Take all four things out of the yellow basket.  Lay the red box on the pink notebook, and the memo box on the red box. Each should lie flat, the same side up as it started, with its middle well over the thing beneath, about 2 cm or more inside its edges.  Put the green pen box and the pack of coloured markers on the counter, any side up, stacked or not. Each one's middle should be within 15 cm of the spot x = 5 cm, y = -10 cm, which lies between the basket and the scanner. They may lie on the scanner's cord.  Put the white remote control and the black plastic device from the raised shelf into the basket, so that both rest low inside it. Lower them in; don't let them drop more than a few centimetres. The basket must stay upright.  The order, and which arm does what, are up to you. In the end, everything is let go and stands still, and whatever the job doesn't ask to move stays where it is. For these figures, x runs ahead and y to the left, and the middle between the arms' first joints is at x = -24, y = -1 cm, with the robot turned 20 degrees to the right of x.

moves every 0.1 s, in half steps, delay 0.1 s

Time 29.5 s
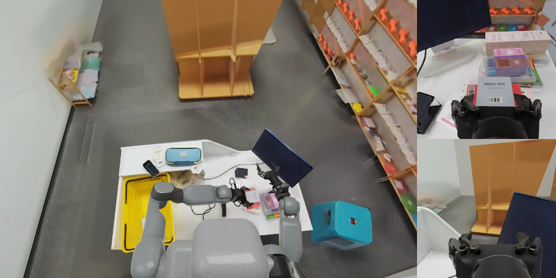C562 R579801370472529591596502529090e591785209 L569848326571569514519500402088e437757304

hold
L492486498
L484472497
L459444492497490501500
L440422488495484502500
L417412475492476503500
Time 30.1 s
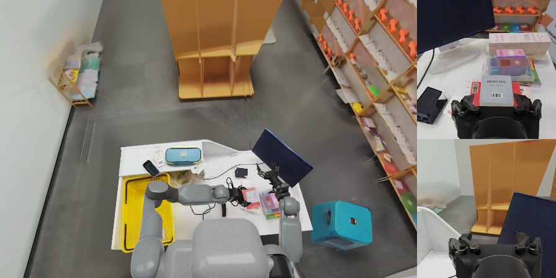C562 R579801370472529591596502529090e591785209 L562841326569571517524499403088e429754304

L402414473489468504500
L396426463487468505500
L393432464489466506500
L389436469489466506500
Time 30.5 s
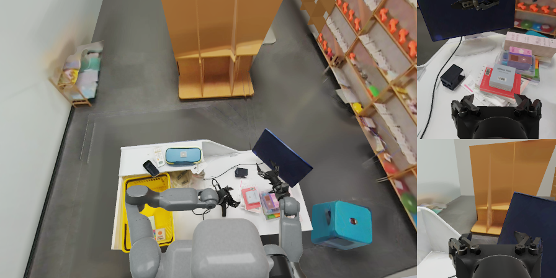C562 R579801370472529591596502529090e591785209 L539826323559576527548495412088e408751297

L387438468487468505500e415464459
L384444475488470508500e418448462
L381446481490470508500
L379452482488470508500
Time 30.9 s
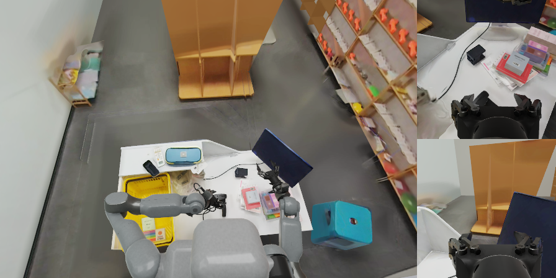C562 R579801370472529591596502529090e591785209 L514815318546582533568490428088e390744287

L377454485488472508500
L375458489487472509500e429428439
L373462490487472509500e434424432
L370466491488470512500
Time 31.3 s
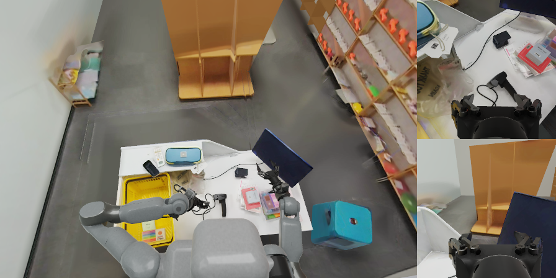C562 R579801370472529591596502529090e591785209 L487807315534588533583488446088e375732273

L369472488488470512500
L370474491488470512500
L366480489487468514500
L368488485488466516500
